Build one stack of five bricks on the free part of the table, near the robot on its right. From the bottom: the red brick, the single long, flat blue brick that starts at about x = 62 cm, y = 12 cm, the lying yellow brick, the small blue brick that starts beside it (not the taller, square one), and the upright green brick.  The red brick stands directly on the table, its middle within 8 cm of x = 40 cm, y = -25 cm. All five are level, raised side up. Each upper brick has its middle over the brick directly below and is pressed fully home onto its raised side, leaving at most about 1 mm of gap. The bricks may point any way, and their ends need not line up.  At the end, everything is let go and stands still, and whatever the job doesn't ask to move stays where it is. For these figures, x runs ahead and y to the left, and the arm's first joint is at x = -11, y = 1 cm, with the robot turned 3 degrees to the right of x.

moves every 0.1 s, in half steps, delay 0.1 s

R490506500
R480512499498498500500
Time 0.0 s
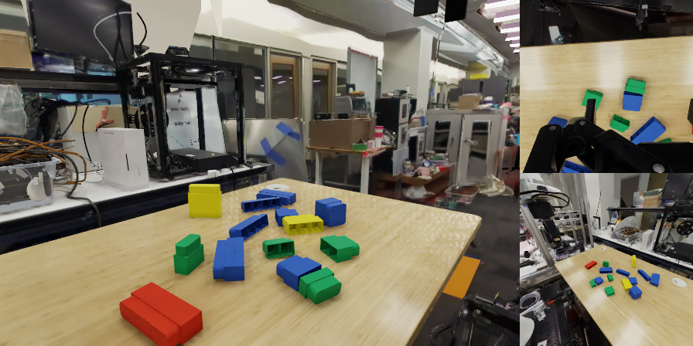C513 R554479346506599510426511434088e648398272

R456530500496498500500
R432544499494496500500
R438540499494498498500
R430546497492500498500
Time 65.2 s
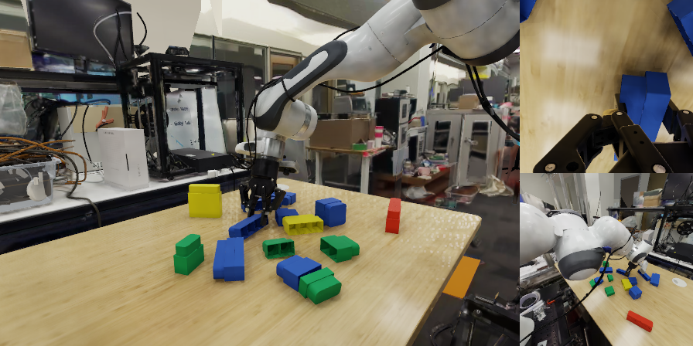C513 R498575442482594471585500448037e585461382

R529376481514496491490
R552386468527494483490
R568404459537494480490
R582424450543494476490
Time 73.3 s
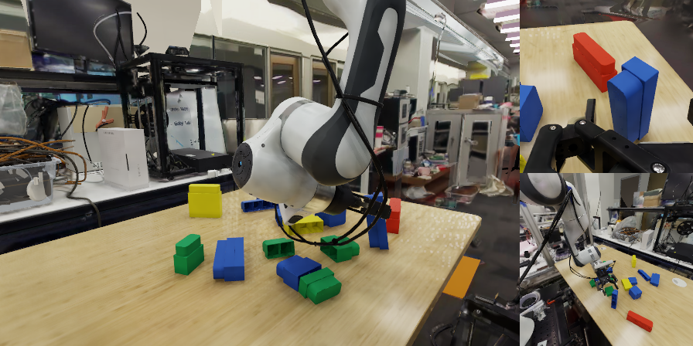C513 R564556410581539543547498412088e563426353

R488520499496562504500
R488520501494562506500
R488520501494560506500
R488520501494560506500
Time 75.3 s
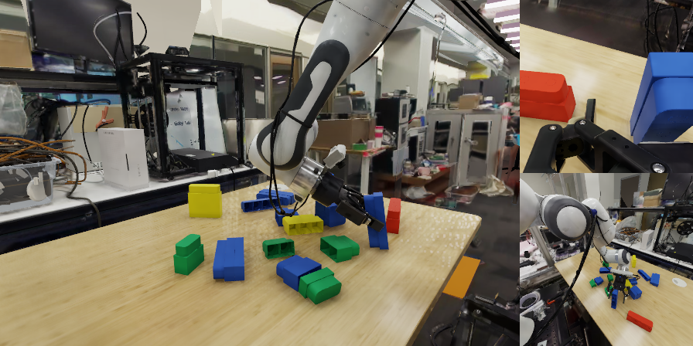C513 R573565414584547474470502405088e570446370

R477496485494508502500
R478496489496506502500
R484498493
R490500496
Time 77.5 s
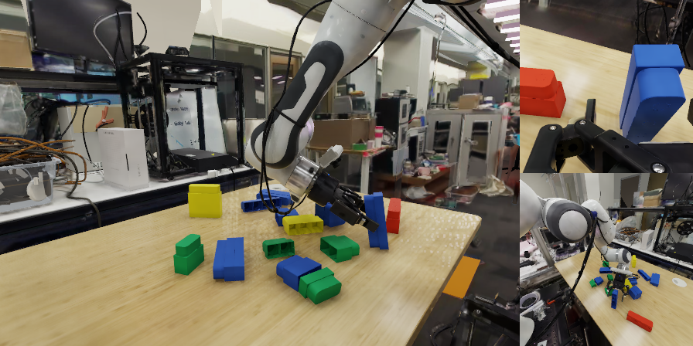C513 R570565412583547470466500406088e570448370

R500498500500500500460
R500498500500500500460
R500498500500500500460
R502498500500500500460
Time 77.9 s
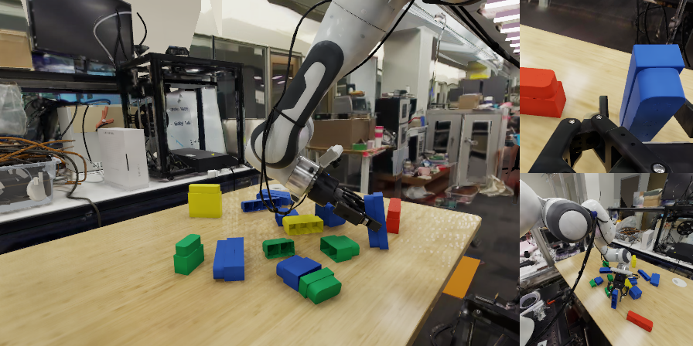C513 R570565412583547470466500406057e570448370

R502498500500500500460
R502498500500500500460
R502500498500500500461
R502500498500500500468
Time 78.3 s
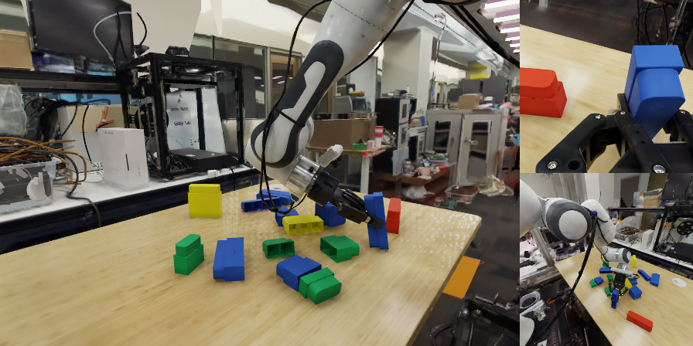C513 R570565412583548470466500406032e570447370

R502500498500500500469
R502500498500500500469
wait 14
R498490500
R498480500
R500452502500498502490
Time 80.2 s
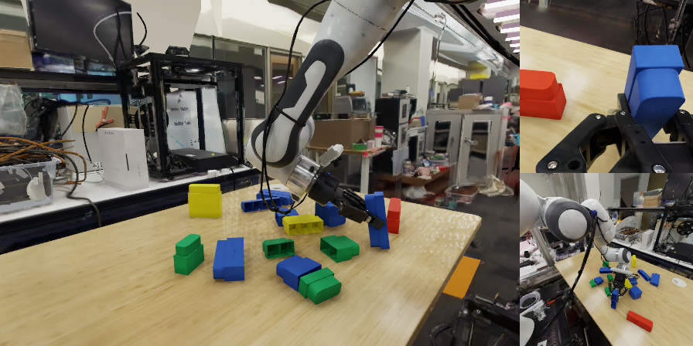C513 R570564412583547470466500406032e570446370

R500426502
R510408510492486508490
R517398517485476511490
R527406525479466515490
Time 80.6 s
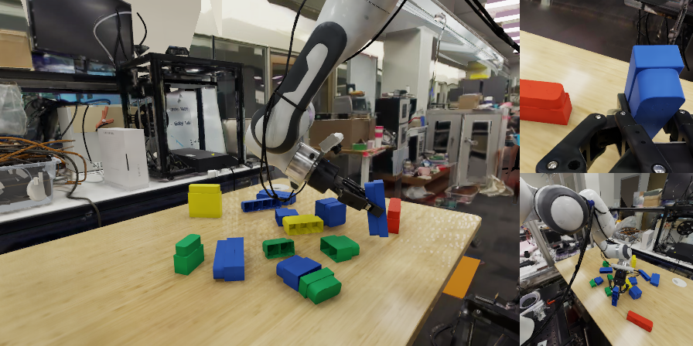C513 R570556413582549472469498405032e572440369

R533420530477460519490
R535442532477456523490
R535456532477454523490
R535466532477454523490
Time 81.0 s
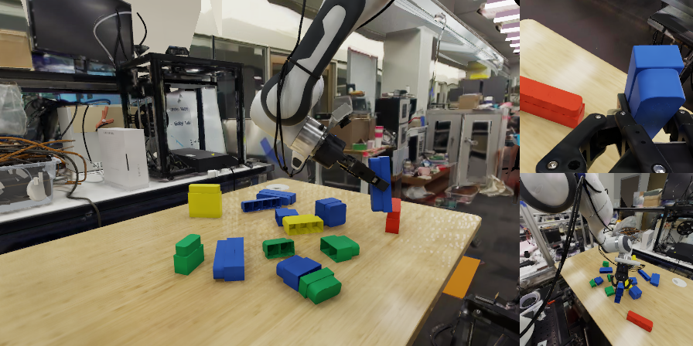C513 R573544418582554481487485402032e577427366

R532472534477454523490
R530480533477454525490
R528486533477454525490
R527490531477458529490
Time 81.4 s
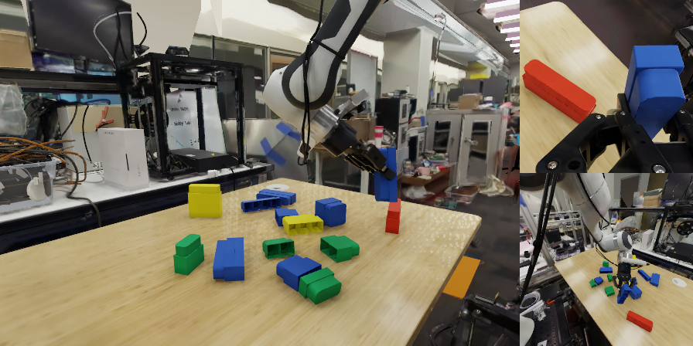C513 R578540424577563492513472405032e585416364

R525492531477460531490
R523496531476464535490
R521496531476468539490
R519498527476472541490
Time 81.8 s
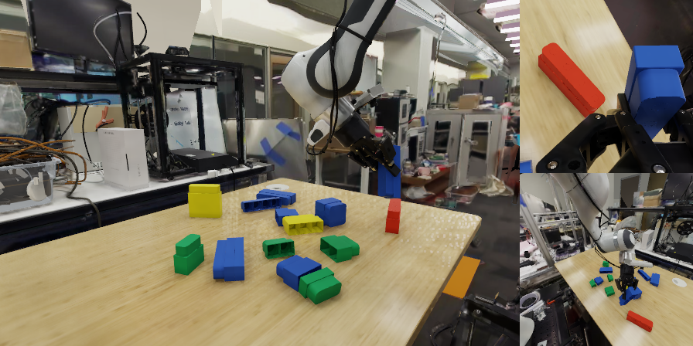C513 R582540428568573496532466412032e592410362

R515500523474476543490
R509502516472480545490
R505504516472482547490
R501506516474484549490
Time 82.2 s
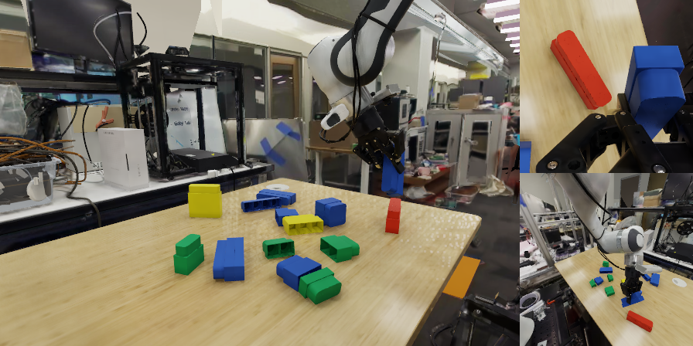C513 R586540432550586492551463422032e602406361

R501508518474484549490
R499512518474486549490
R499514520474486549490
R497516522474486549490
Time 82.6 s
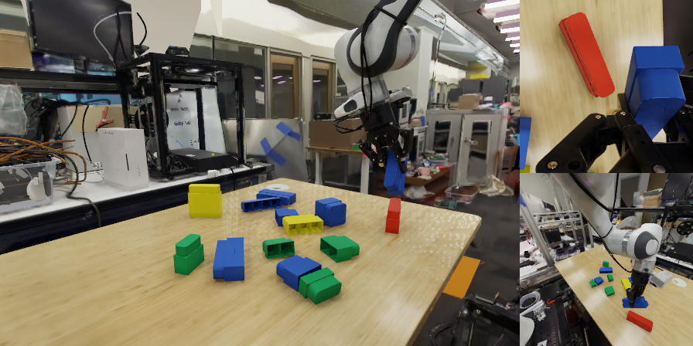C513 R588541434531594482564466431032e610405362

R495520526474484549490
R491528532474486551490
R490534538472486551490
R490538538470486551490
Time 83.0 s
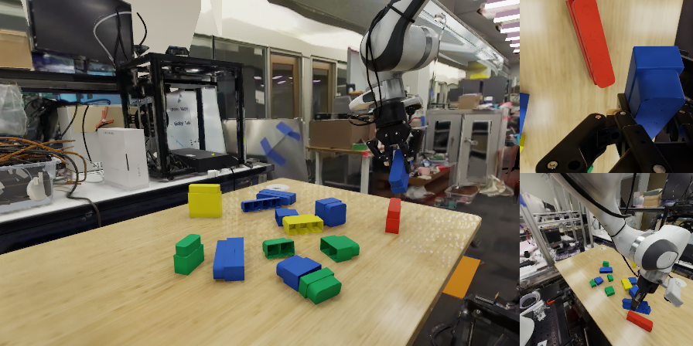C513 R590542435511595473575474439032e618407365

R490540538470486553490
R488542537470486553490
R488544539470488553490e551606574
R488544539470488551490e545614572
